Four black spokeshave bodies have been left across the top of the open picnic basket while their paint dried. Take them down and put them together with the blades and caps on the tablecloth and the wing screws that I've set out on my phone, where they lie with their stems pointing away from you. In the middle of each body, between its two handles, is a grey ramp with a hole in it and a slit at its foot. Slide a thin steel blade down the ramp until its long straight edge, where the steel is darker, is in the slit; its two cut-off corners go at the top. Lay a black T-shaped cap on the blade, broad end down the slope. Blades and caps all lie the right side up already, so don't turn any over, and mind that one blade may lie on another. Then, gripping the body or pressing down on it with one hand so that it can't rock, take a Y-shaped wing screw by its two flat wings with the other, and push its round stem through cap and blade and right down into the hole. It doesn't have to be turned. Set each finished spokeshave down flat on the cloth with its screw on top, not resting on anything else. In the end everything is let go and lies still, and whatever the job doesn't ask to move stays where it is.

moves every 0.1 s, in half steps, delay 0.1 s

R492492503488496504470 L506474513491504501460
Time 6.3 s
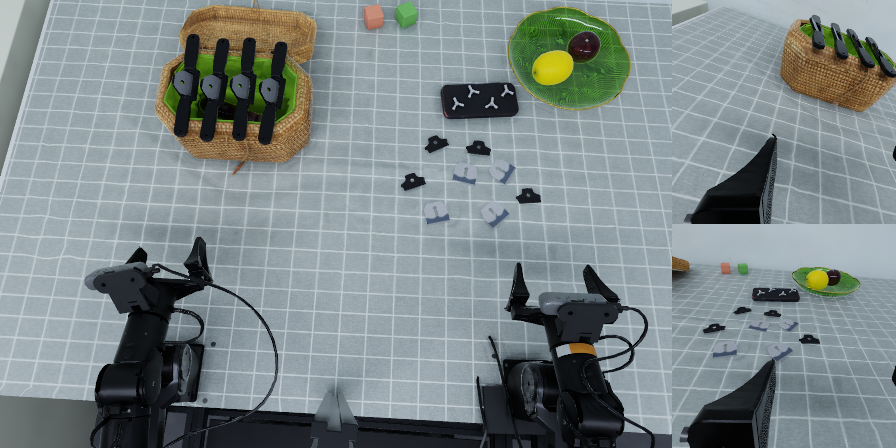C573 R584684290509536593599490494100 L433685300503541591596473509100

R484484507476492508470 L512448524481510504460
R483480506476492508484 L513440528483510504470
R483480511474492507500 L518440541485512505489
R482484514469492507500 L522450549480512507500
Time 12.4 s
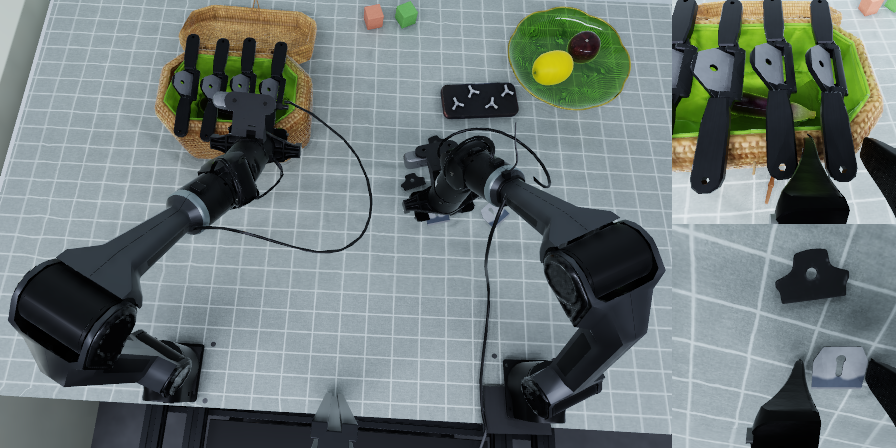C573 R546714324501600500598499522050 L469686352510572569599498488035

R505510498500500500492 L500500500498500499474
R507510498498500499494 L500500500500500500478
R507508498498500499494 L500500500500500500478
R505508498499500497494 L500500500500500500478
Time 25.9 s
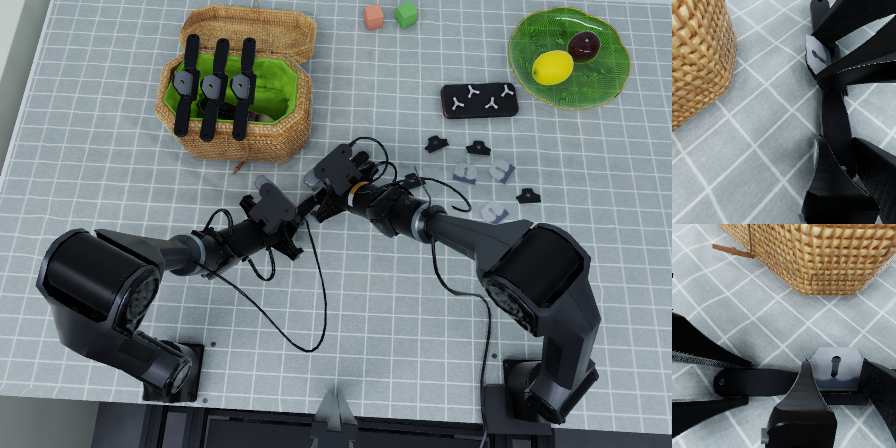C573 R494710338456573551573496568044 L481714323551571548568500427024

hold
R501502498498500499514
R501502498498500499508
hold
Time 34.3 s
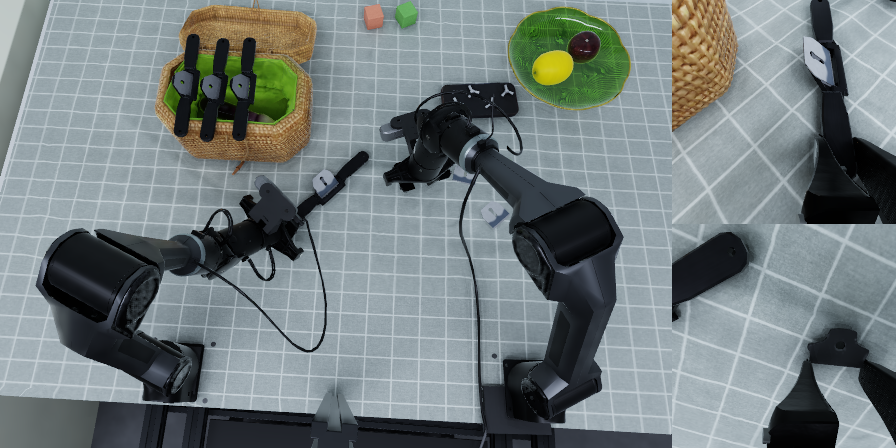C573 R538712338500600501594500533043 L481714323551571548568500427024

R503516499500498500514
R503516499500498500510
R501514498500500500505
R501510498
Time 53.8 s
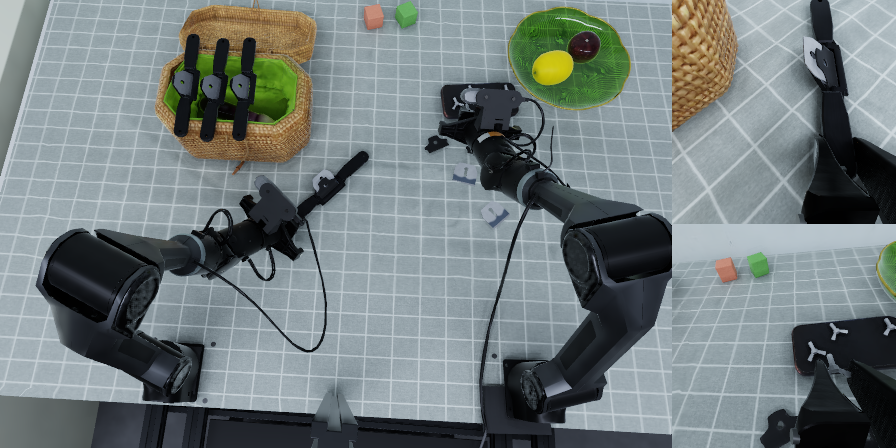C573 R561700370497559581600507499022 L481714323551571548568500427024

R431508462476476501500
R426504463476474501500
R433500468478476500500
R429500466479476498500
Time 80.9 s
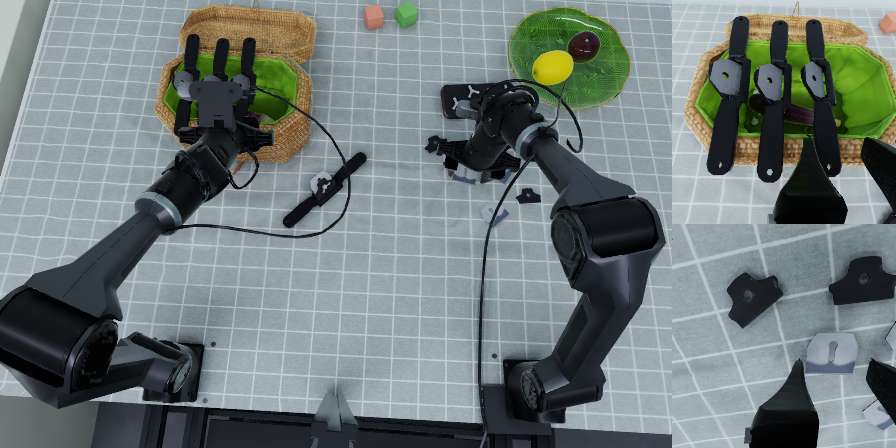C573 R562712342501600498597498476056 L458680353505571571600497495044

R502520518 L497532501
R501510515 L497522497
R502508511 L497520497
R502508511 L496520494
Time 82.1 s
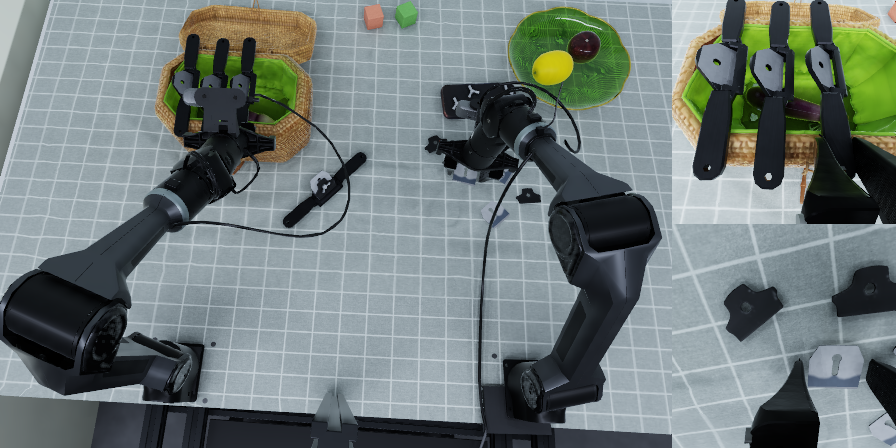C573 R563714344501600499597499475055 L457685354504572570600498495024

R502506505 L500500500500500500483
R502508507502500501483
R502506505502500501483
R500506504500500500492
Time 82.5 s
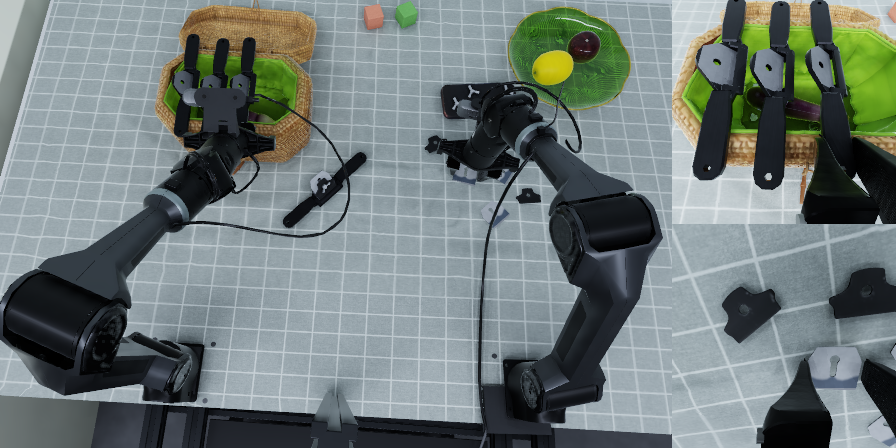C573 R563714344501600500597499475045 L457685354504572570600498495024

R497506503500498500495
R497506503500498500495
R497506503500498500495
R499506504500500500505 L501484498
R499506504 L501466498502498501490
R497492503 L500458500
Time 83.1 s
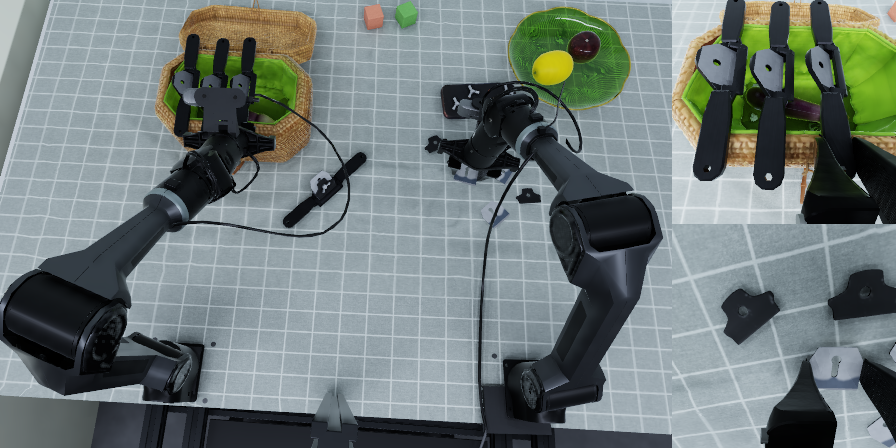C573 R563714345501600500597500475044 L457685354505572569600498495024

R496480500502502501500 L500450500
R487472495 L501450503
R478466489 L506452507507500498490
R474460490 L508452507510502497490
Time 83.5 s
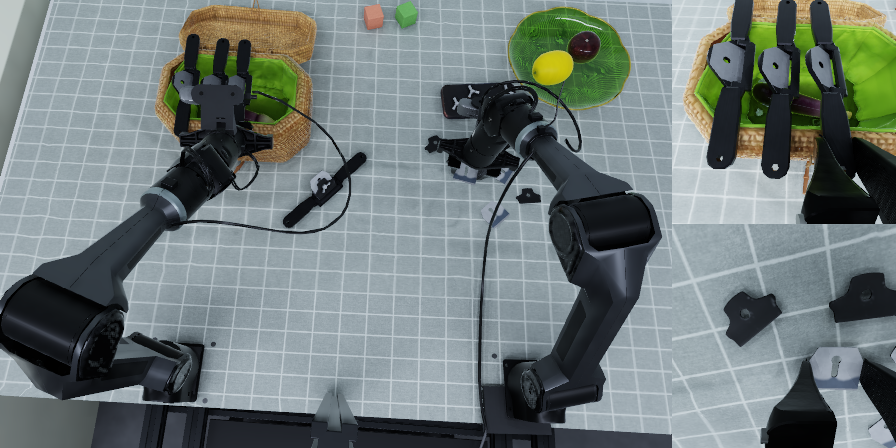C573 R562714345500600500597500474044 L456683352502574567600500497024

R480460490 L510458508510502497490
R486458492 L508460507510502497490
R487458490500500500500 L507460509510502497490
R485456490 L507460509510502497490
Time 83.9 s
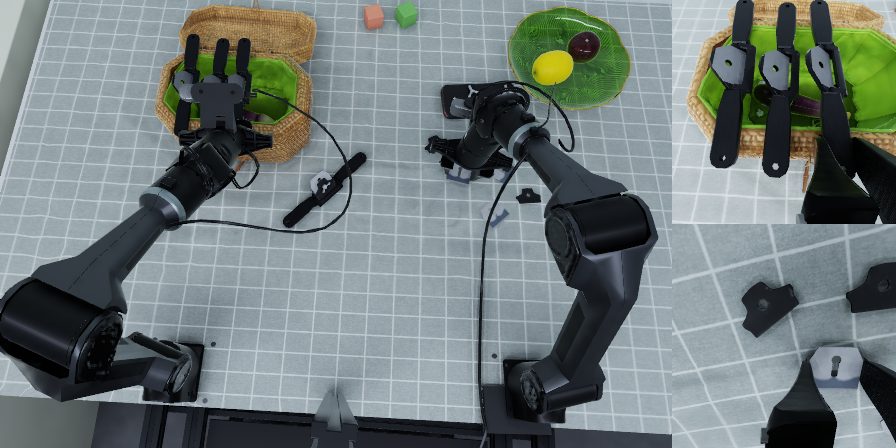C573 R559713344500600500597500475044 L456682352502574567600500497024

R484456492 L509460510510502495490
R486456492 L507460509510502495490
R486458492 L507460509510502495490
R490460492 L507460509510502495490
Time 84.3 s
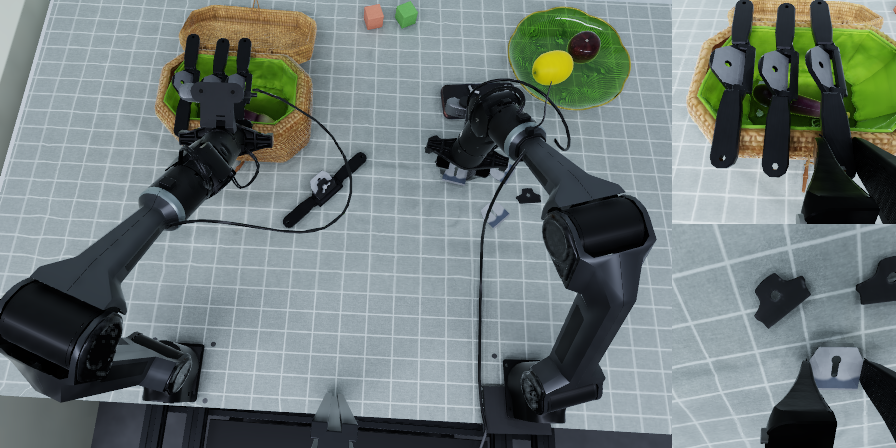C573 R557711343500600500597500475044 L456682352502574567600500497024

R494464493 L507462509510500495490
R498466495 L505468508510500497490
R500466496 L504482506
R500466496 L504492501
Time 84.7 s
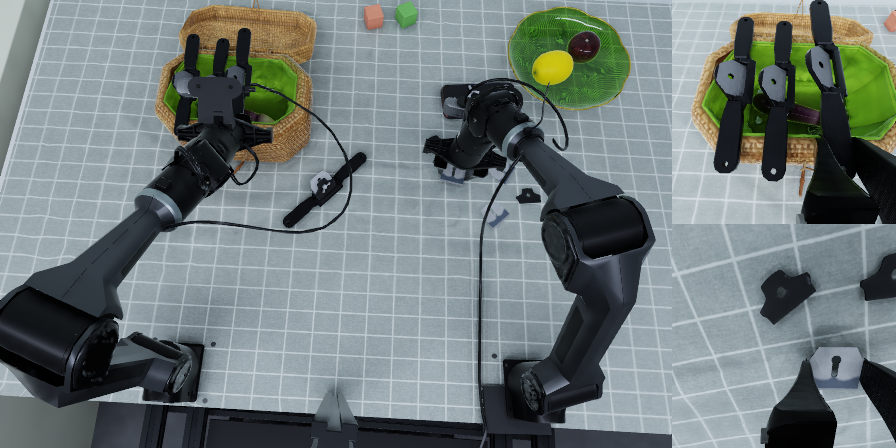C573 R556710343500600500597500475044 L457678353503572570600499497024

R500472496
R499484497
R499494497
hold
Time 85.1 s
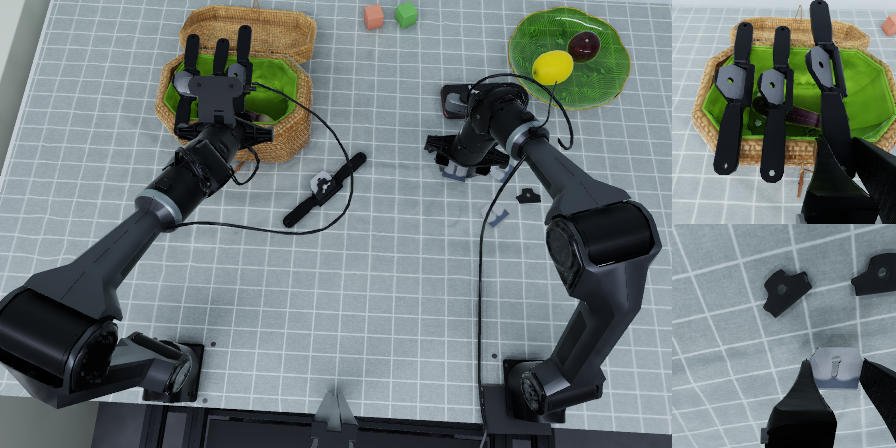C573 R556706343500600501597500475044 L457677353503571570600499496024

hold
hold
L519504478496514500490
L541508456491528501490
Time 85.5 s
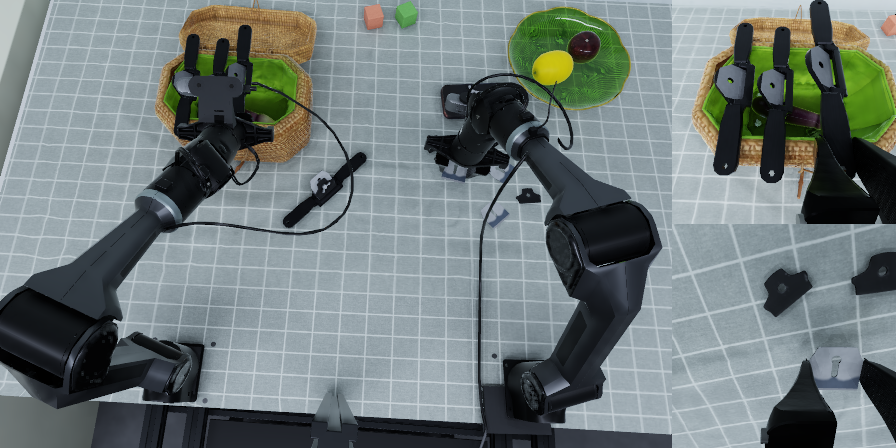C573 R556706343500600501597500475044 L458677353504571570600499496024

L541510456491528501490
L547514450494532500490
L553516446494536500490
L545512455496530499490
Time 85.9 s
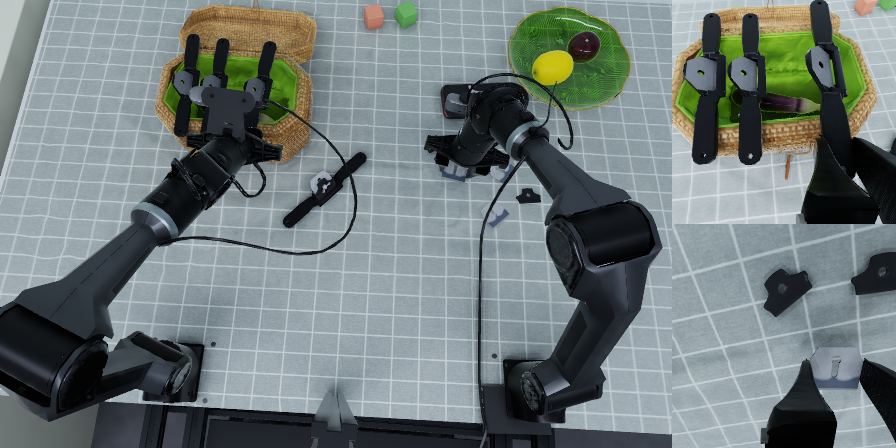C573 R556706343500600501597500475044 L464677346513574566598500481024

R488490493511488500500 L552510454499534497490
R473480485521478502500 L557510447500538496490
R475484488521480502500 L546508458500532496490
R471488491525476501500 L550508455501532496490
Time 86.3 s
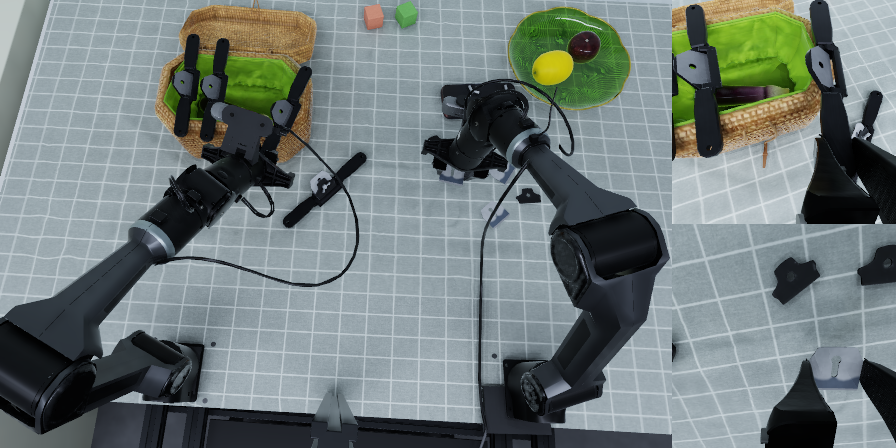C573 R553704340499600505598502479044 L471679337526576560592499462024

R468492488527472502500 L556506451501536496490
R476494491522476500500 L546504460503528497490
R471496491523474500500 L549508457504530495490
R466498487525472501500 L553512452507532494490
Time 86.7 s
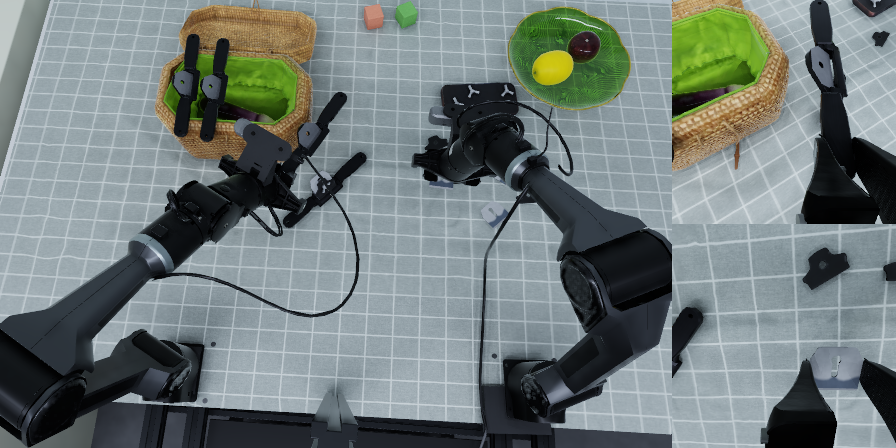C573 R548702337496599517600506492044 L479680329536576554584498446024

R472500489523476500500 L545510462506528496490
R471500491522474500500 L544522464507526498490
R469500490523474500500 L544536464509522499490
R468502488523472500500 L545546462509522499490
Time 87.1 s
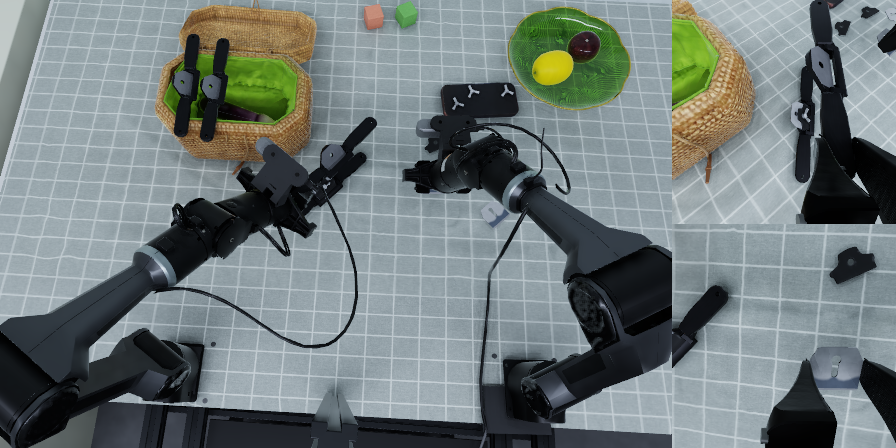C573 R543701334492596526600507505044 L486683322546575548573499432024

R466502487523472502500 L535566471508516501490
R466500489523472502500 L525580480506510500490
R464500488523472502500 L520588486504506500490
R474500494517482500500 L513562494
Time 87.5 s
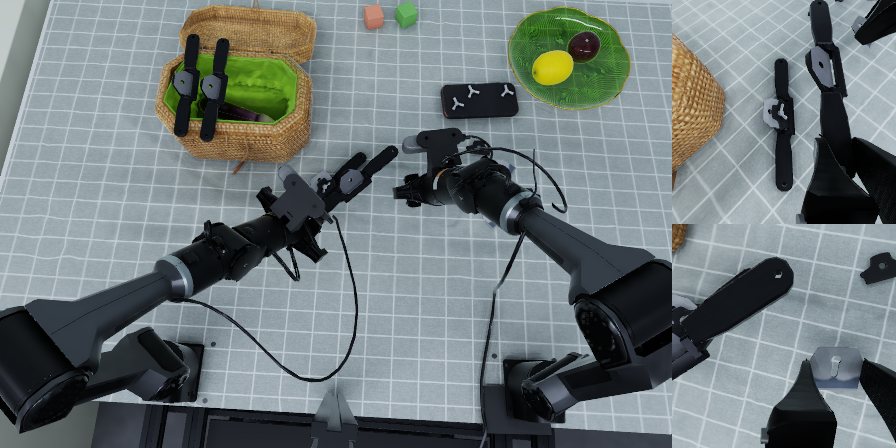C573 R537701331486593535598508520044 L492693316550573546566503425024

R475500492519480501500 L512560496500500496490
R470500488521476502500 L512570496497500492490
R466500487522474504500 L511578494495498492490
R455502483526468506500 L507566494494500493490
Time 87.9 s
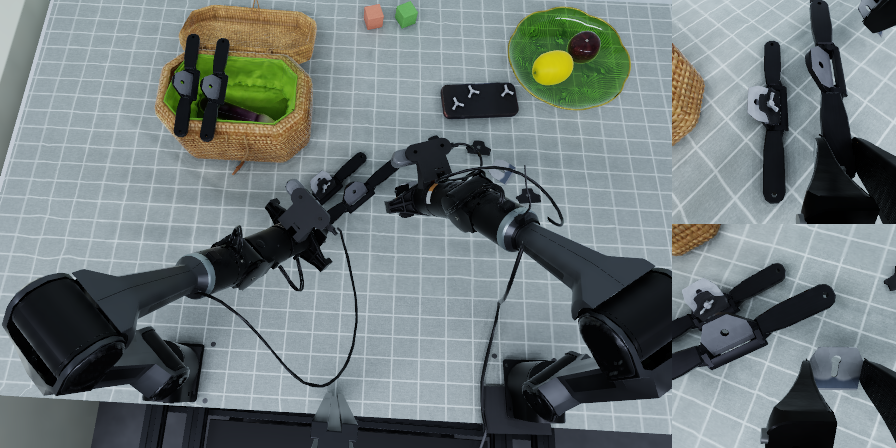C573 R532701328480589541595507531044 L494704315551573545565502424024

R449502478530464505500 L503550499496498494490
R444508474529464507500 L499536502
R445512476528466506500 L497528501
R457510483524472505500 L495522502
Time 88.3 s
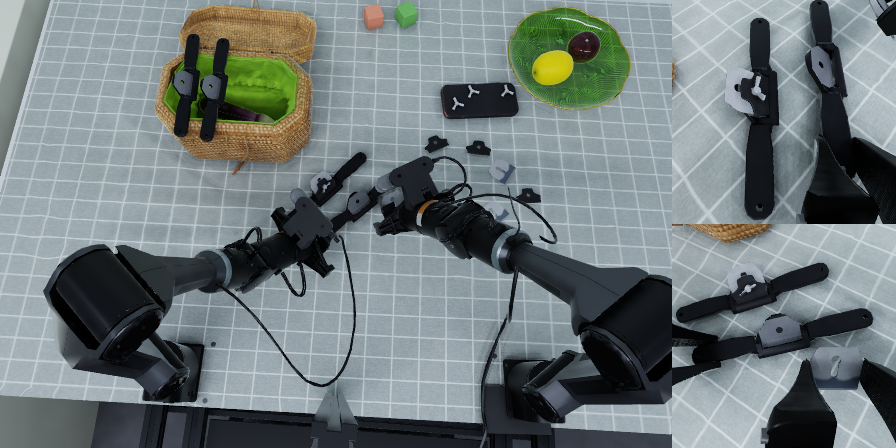C573 R525703324470582548588505548044 L495711314553573543564499423024

R468514490518476503500 L493516502
R476522491513480501500 L493514502
R478526489511482500500 L493512502
R482524491509484499500 L492514499
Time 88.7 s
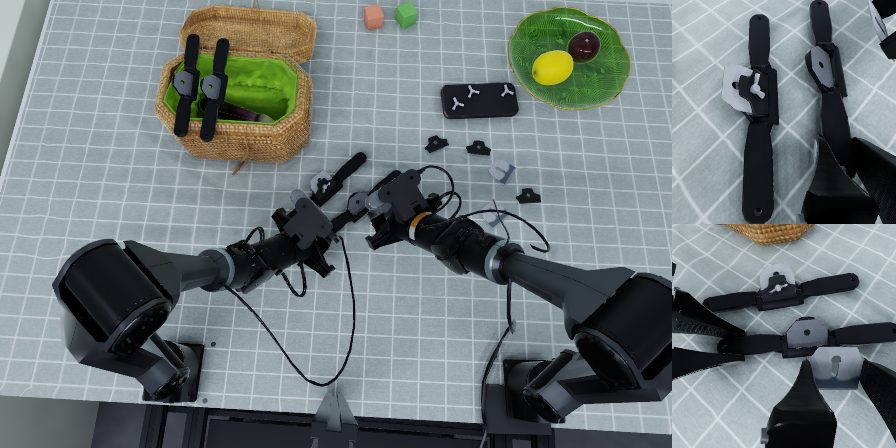C573 R519704322462577551581502558044 L495712314553573543564499423024

R484522492507486498500 L492512499
R486520492507488498500 L491512501
R486520492506488500500 L491512501
R488520491506488500500 L493512502
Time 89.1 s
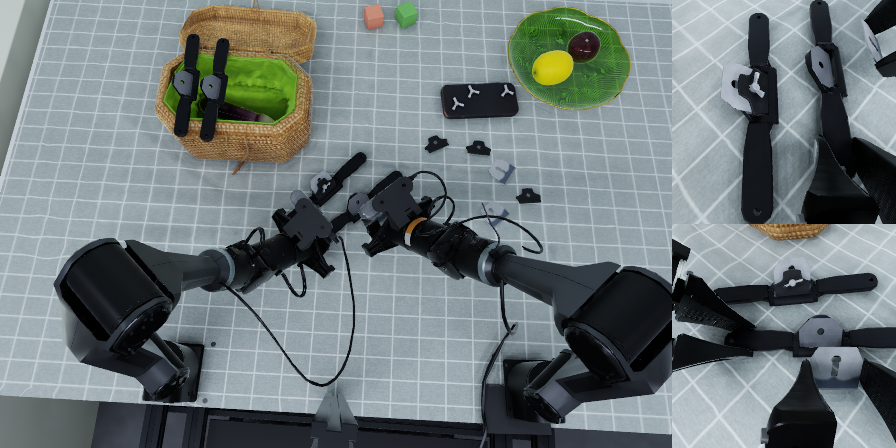C573 R517706320459576551577500563044 L495713314554572543564498423024

R491518495506492502500 L493510502
R493514495504494500500 L494508500
R497510497 L494506500
R499508497 L496506499
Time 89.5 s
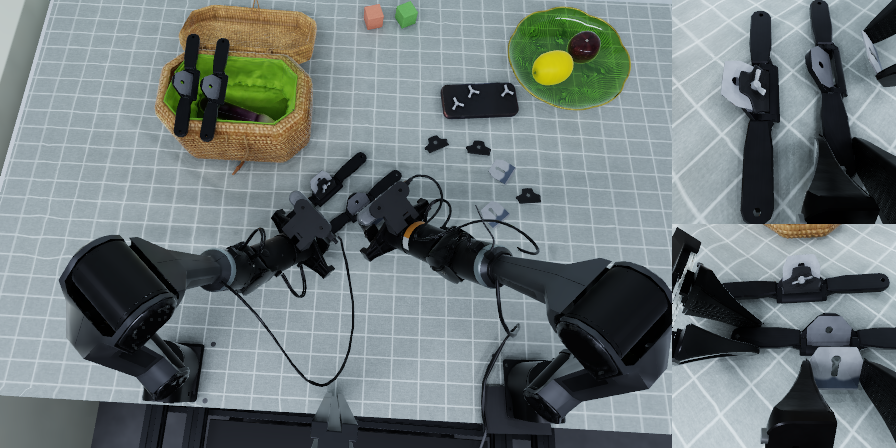C573 R516708320457575551575499566044 L495713314554572544565498424024

R500508500 L496506499
R500508500 L496506499
R500508500 L497504497
R500504500 L497504497
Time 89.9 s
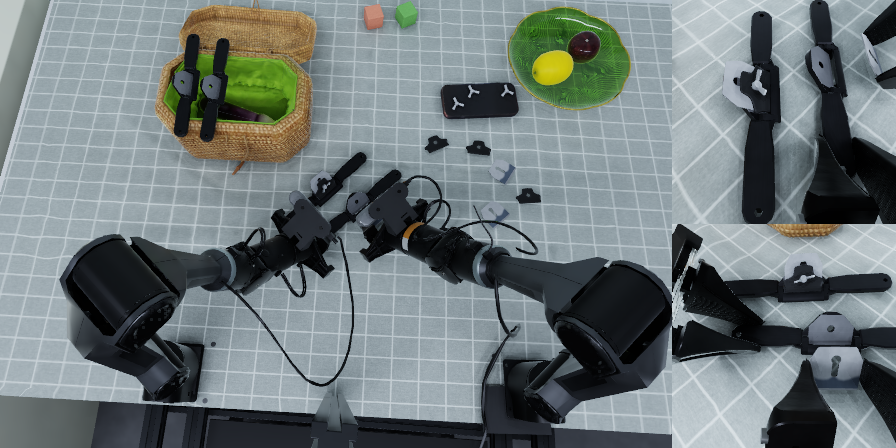C573 R516708320457574551575498567044 L495713315554572544565498424024

L497504497
L497504497
L497504497
L497504497
L496504499
L498504499
R489494517 L496504499
R478486534501502503500 L499504497
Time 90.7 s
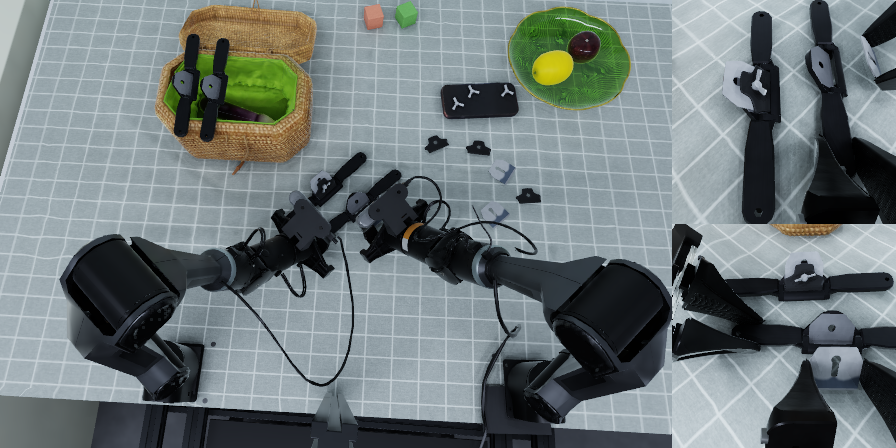C573 R515709320456574551574498567044 L495713315554572544565498424024

R480486531 L498502499
R479484533 L498502499
R481486531501502498500 L499504497
R483486534 L498502499
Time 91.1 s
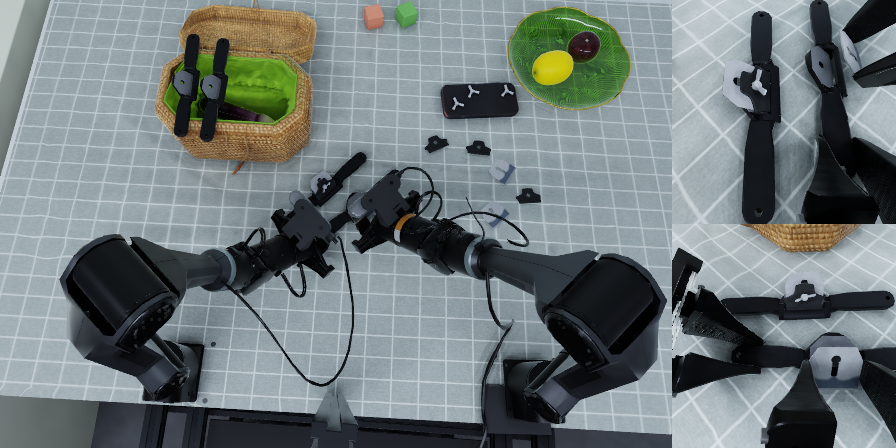C573 R511707324455573552575499566044 L495713315554572544565498424024

R488490525
R490496520
R493500519
R492500521500500500500
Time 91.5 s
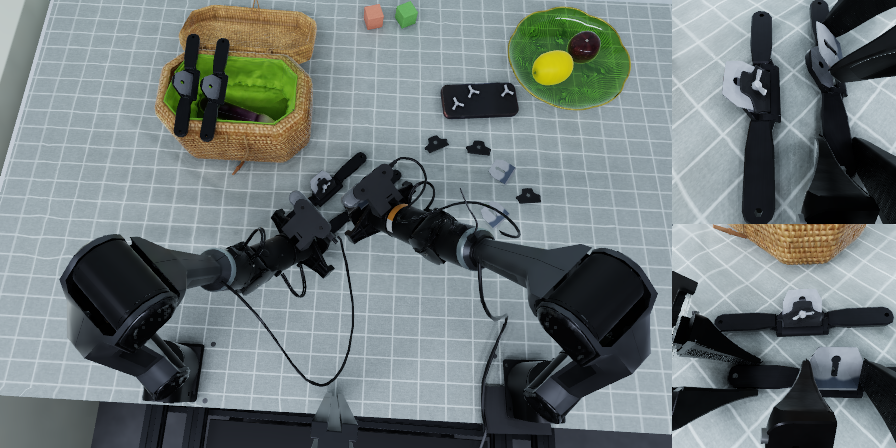C573 R509706328456573552575498566044 L495713315554572544565498424024

R493498519
R493502517
R494504515
R495506513
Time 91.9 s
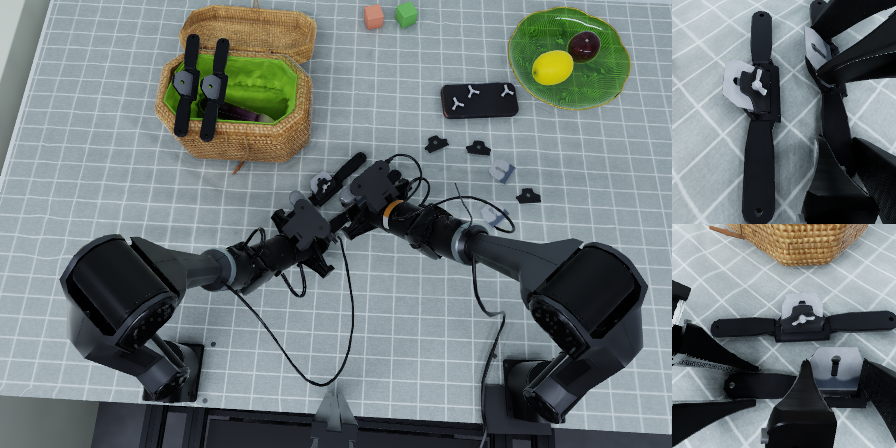C573 R508707329456573552575499566044 L495713315554572544565498424024

R498500512
R498496512
R498496510
R499496508
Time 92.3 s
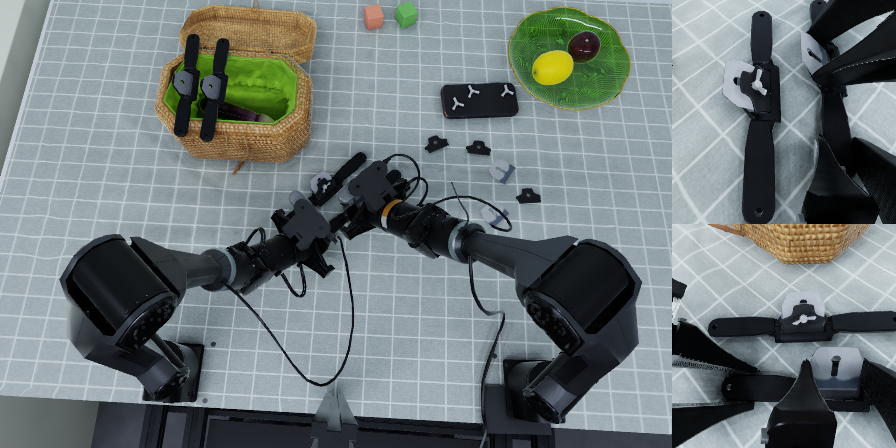C573 R507708330456573552575498566044 L495714315554572544565498424024

R499494508
R499494508
R499494508
R500496504
hold
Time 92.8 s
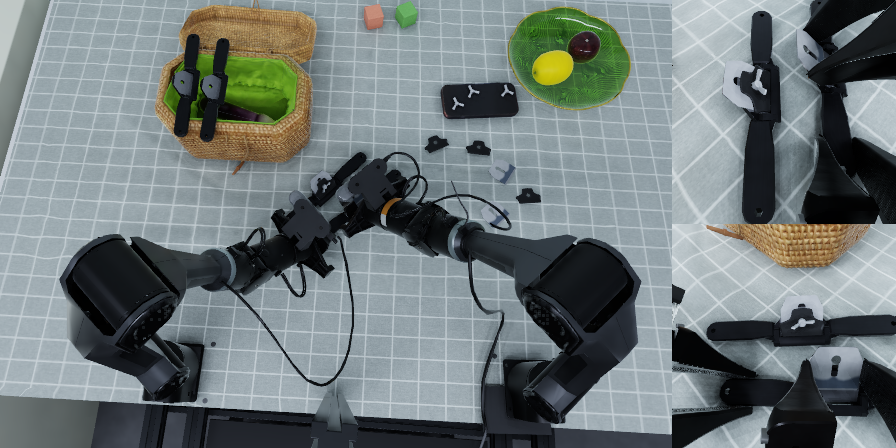C573 R507708331455573552575498566044 L495714315554572544565498424024

hold
hold
R502500501
R502502501
R502502501
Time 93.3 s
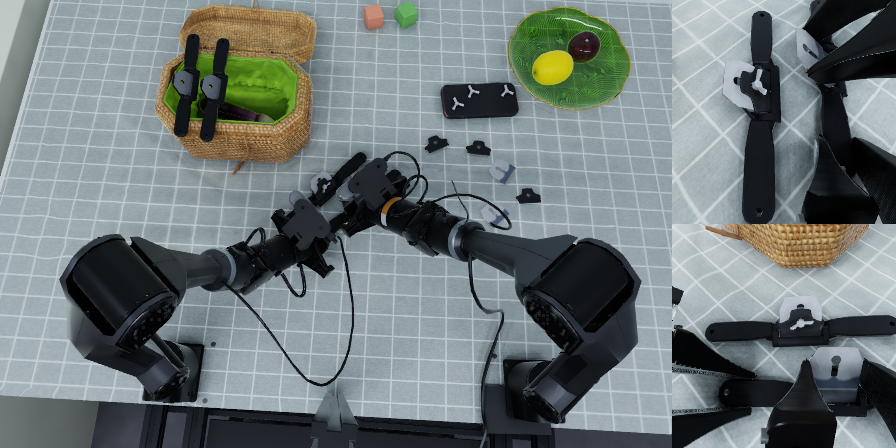C573 R507708331456573552575498566044 L495714315554572544565498424024

R503500499
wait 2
R504506495
R507510494
R508512490
R508514490
R506514490
R509516488
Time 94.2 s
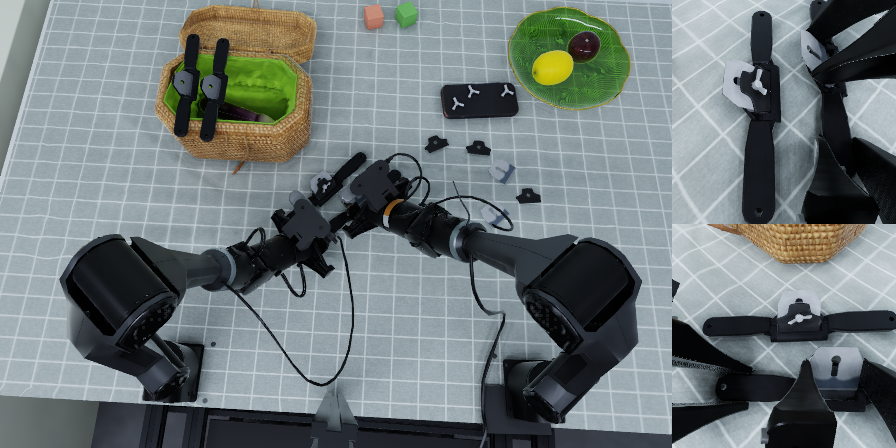C573 R508709330456573552575498566044 L495714315554572544565498424024

R509516488
R505510493
R503506497
R503506497
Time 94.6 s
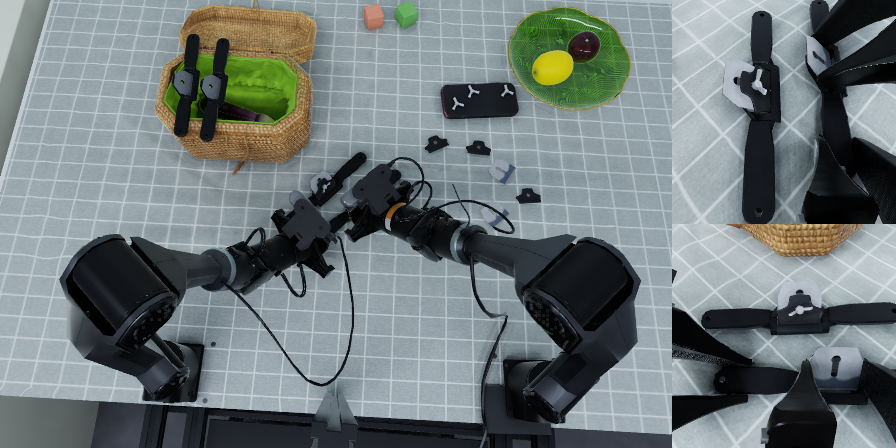C573 R509710329456573552575498566044 L495714315554572544565498424024

R501506496
R501506496
R503506497
R503504497
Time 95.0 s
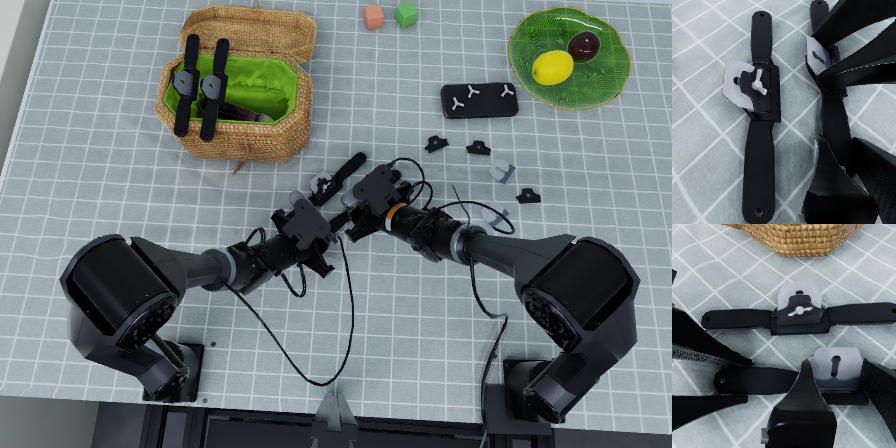C573 R509710329455572553575498566044 L495714315554572544565498424024

R501504496
R501504496
R501504496
R501504496
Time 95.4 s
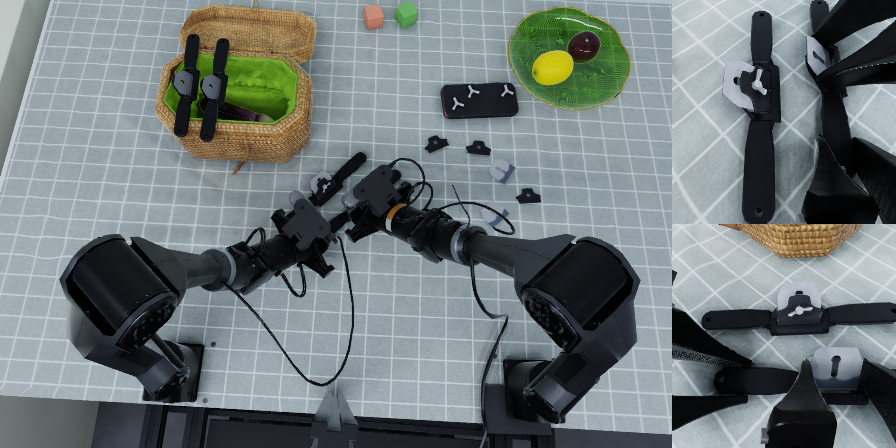C573 R509710329455572553575498566044 L495714315554572544565498424024

R501504498
R501504498
R501504498
R501502498
hold
R501502498
R501502498498500499514
R501502498498500499509
hold
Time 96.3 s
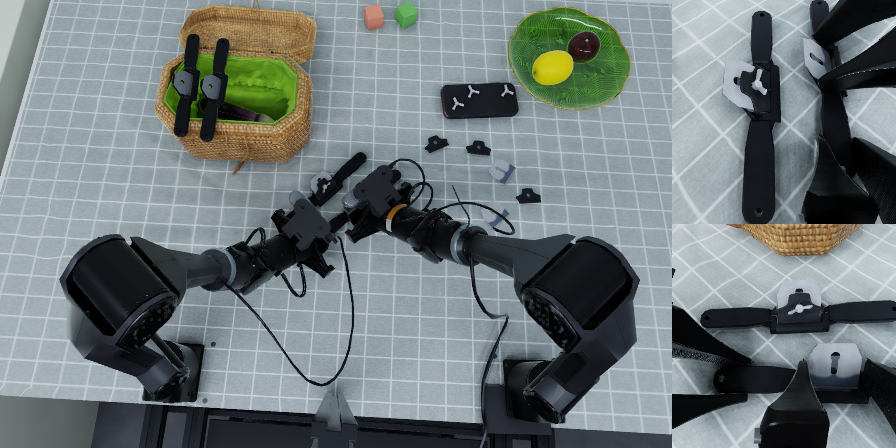C573 R509711329456573552575498566051 L495714315554572544565498424024

R499496502
hold
R499496502
R510476487503500503500
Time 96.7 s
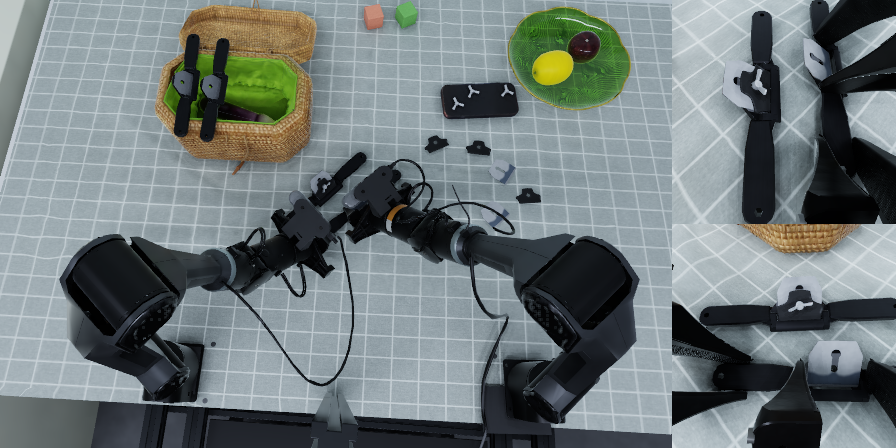C573 R510711329456573552575498566054 L495714315554572544565498424024

R521454474505500504500
R540452496500506494516
R550458530493514484516
R550470543492514482508
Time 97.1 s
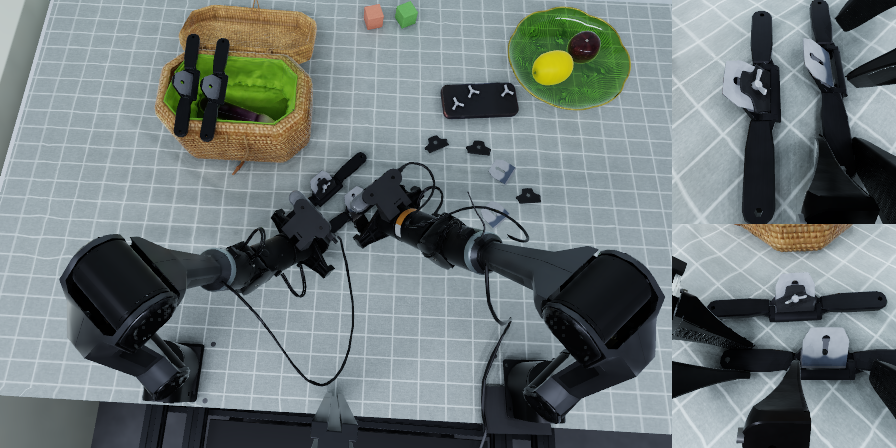C573 R514707326459575552576497565064 L495714315554572544565498424024

R554474553488516480500
R559478559483516478500
R545480550485512483500
R548488547481514484500
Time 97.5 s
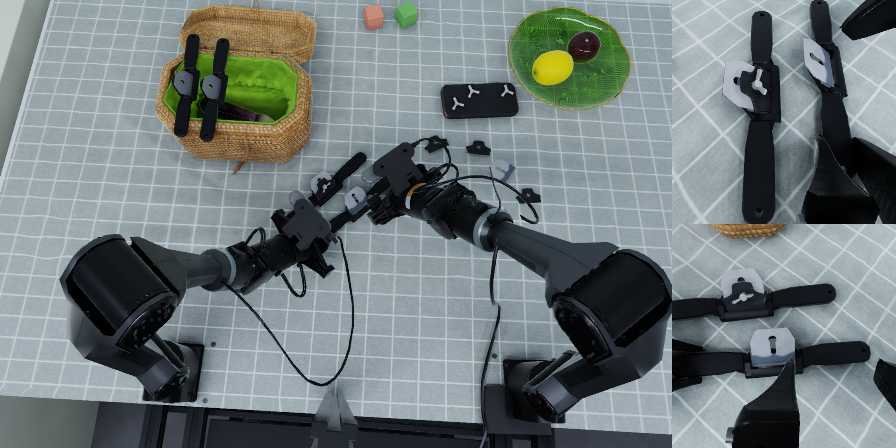C573 R524705334474584548581492558068 L495714315554572544565498424024

R554494549475516482500
R544494541480512486500
R547494544477512487500
R552494548473514487500
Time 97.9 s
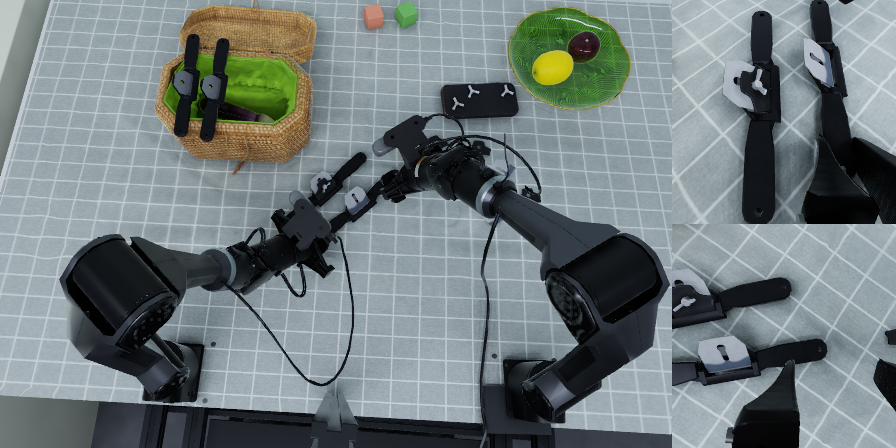C573 R532704341487592538585491552068 L495714315554572544565498424024

R544494543478512491500
R544494541475510492500
R543498538474508494500
R542496540474508494500
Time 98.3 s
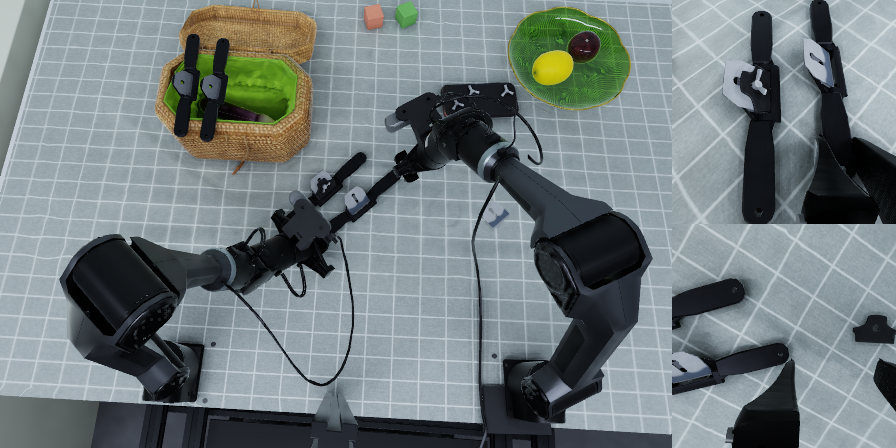C573 R541705347497597524588492547068 L495714315554572544565498424024

R528496526484506498500
R520500521487504499500
R515502521489502502500
R515502523489502502500
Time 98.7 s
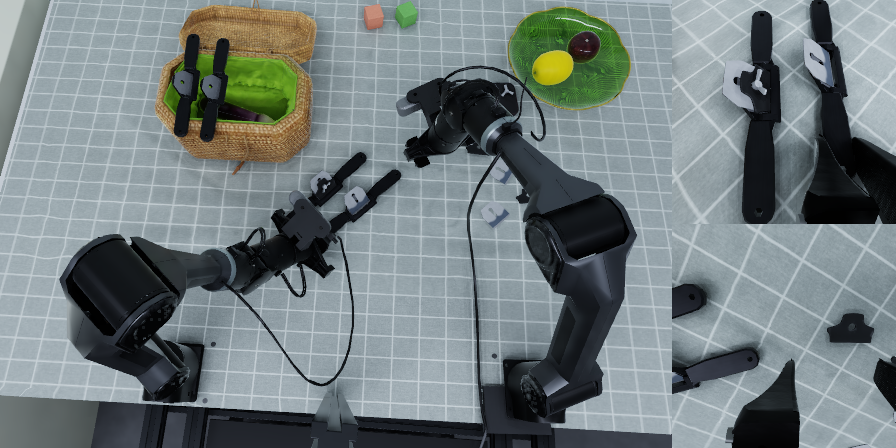C573 R546706352501599513590494544068 L495714315554572544565498424024

R514500520489502502500
R511500517490502503500
R509500516492502503500
R509498516493500502500
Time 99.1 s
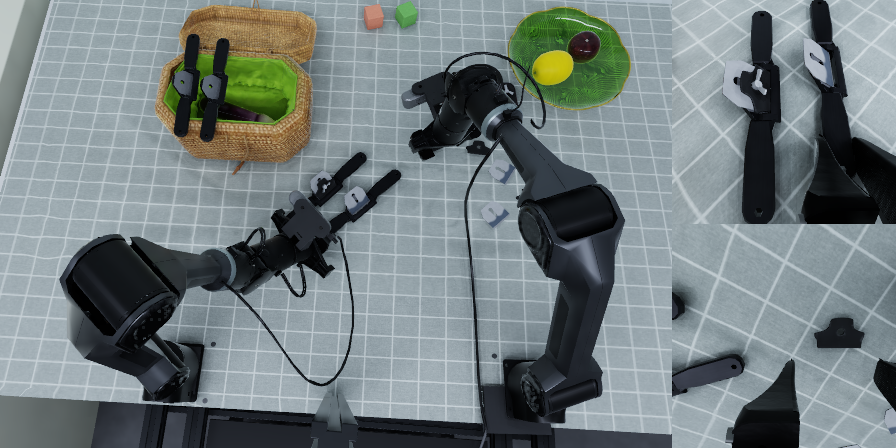C573 R549707354502600505591496542068 L495714315554572544565498424024

R509498516495500502500
R506496513497500503500
R503494510
R499494508
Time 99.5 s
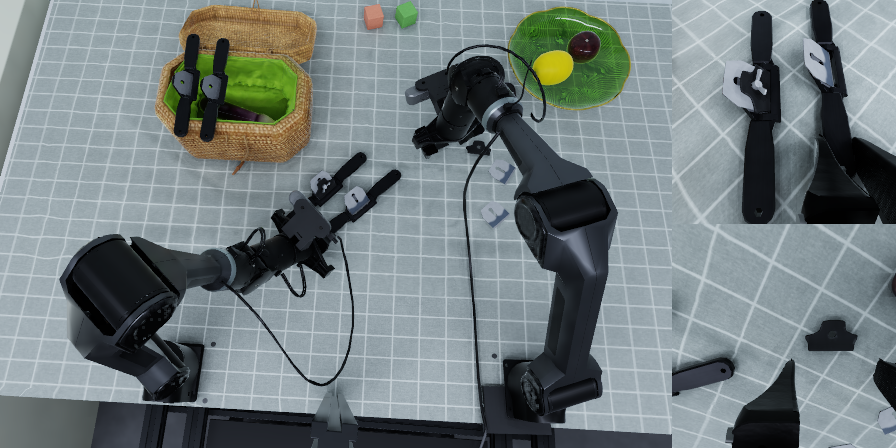C573 R551708356503600501591497541068 L495714315554572544565498424024

R495492509
R495492509
R495492509
R495494507
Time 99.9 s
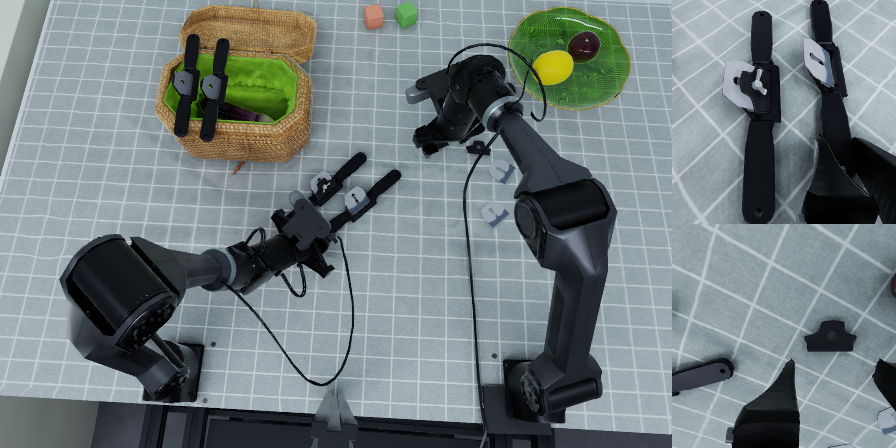C573 R551708356502600501591497541068 L495714315554572544565498424024

R499496504
hold
hold
hold
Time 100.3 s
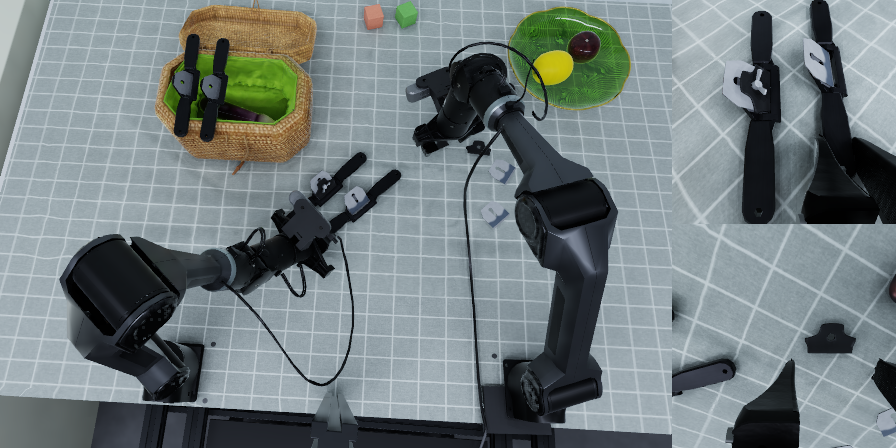C573 R551707356501600501591498542068 L495714315554572544565498424024

hold
R500512506504500501486
R498524510506500502486
R498534510505500504493
R498540510505498504500
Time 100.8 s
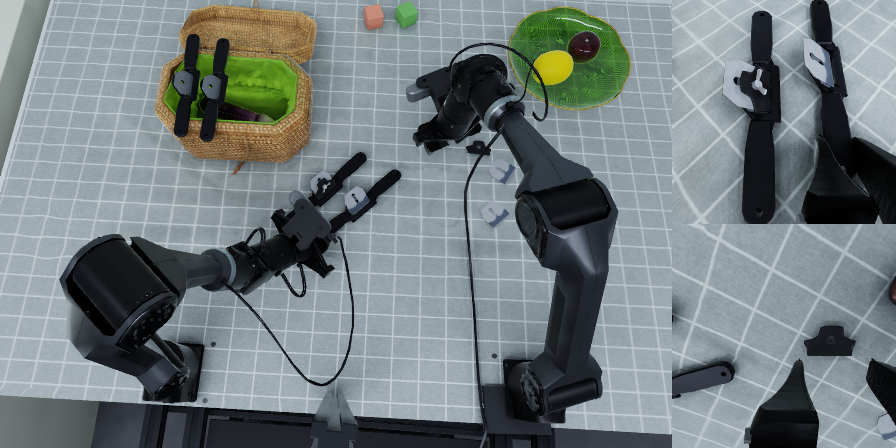C573 R551709357500600503591498542056 L495714315554572544565498424024

R499538504
R499534502
R500524500
R500516500
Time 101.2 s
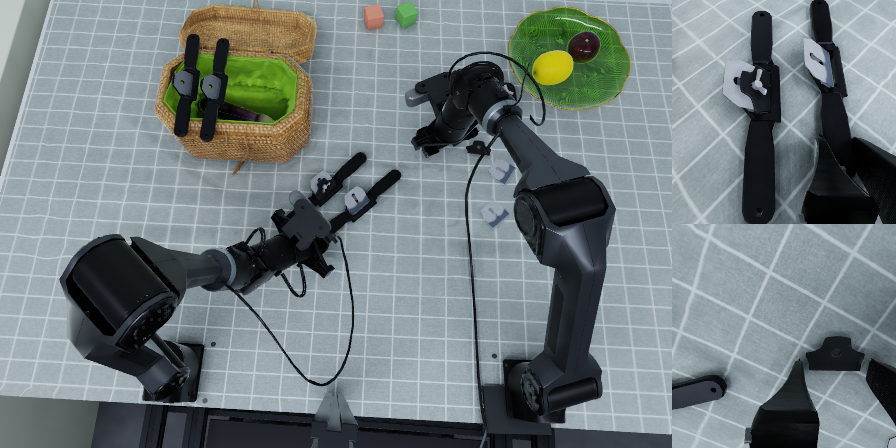C573 R551713358499600504591499542055 L495714315554572544565498424024

R500510500
R500508500
R500508500
R500508500
